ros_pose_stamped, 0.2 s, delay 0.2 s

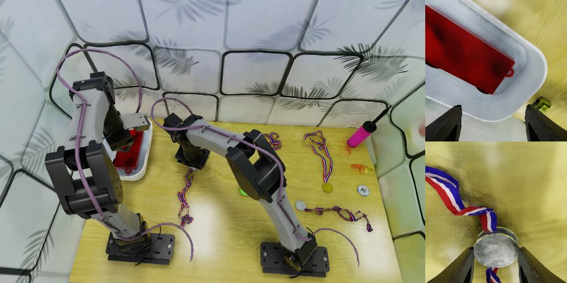R 280 101 21, 0 -1 -100, -29 -96 1, 35. L 278 319 159, -1 0 -100, -82 -57 1, 52. Camera -96 20 879, 49 2 -87, 7 -100 2
right_pose: {position: {x: 0.2800, y: 0.1014, z: 0.0212}, orientation: {x: 0.989, y: -0.145, z: -0.002, w: 0.003}}
right_gripper: {position: 0.0352}
left_pose: {position: {x: 0.2780, y: 0.3192, z: 0.1587}, orientation: {x: 0.886, y: -0.464, z: -0.003, w: 0.004}}
left_gripper: {position: 0.0516}

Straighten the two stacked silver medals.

right_pose: {position: {x: 0.2802, y: 0.1014, z: 0.0214}, orientation: {x: 0.989, y: -0.145, z: -0.002, w: 0.003}}
right_gripper: {position: 0.0502}
left_pose: {position: {x: 0.2778, y: 0.3191, z: 0.1587}, orientation: {x: 0.886, y: -0.464, z: -0.004, w: 0.005}}
left_gripper: {position: 0.0527}
